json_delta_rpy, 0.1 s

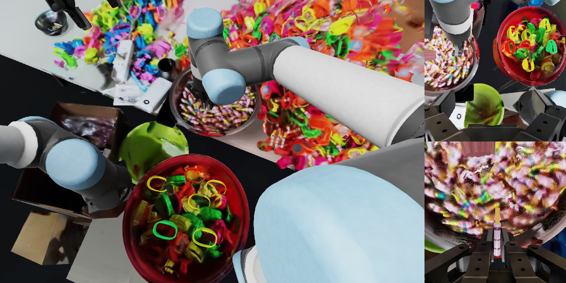R 310 76 145, 1 0 -100, -10 -99 0, 8. L 248 270 450, -16 -45 -88, -99 5 16, 85. Camera -90 -71 766, 41 14 -90, 32 -95 0

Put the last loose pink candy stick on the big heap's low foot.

{"right": {"position": {"x": 1.7, "y": 2.4, "z": -2.0}, "grip": 0.00}}
